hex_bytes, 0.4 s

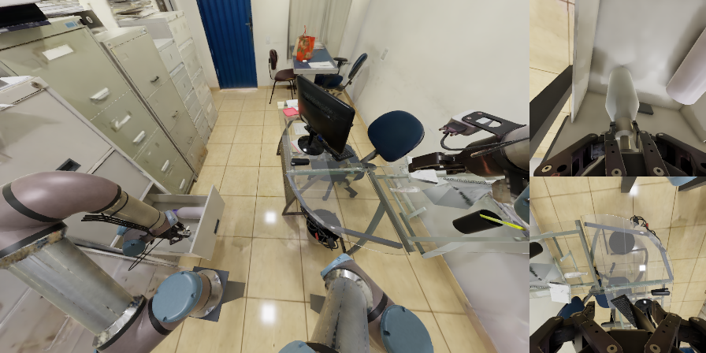R 433 339 257, 9 88 47, -99 1 16, 87. L -526 921 258, 56 82 12, -21 0 98, 28. Camera 771, -4 80 59, 100 5 0

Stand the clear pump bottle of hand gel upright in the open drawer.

8008008008008008000007FC7FE8028008008001BD
